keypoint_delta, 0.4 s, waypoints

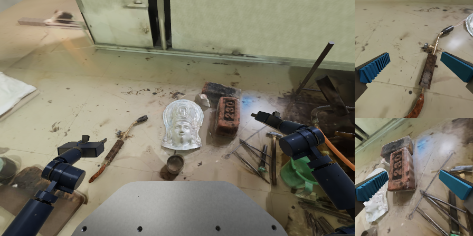R 412 687 496, -7 69 72, 89 37 -26, 92. L -423 750 416, -1 68 74, 100 2 0, 91. Base. Camera 901, -1 80 59, 100 1 0

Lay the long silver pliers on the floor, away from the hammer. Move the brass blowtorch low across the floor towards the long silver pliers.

R499506501510491509458528468 L500500500500500500500500500 B500500500
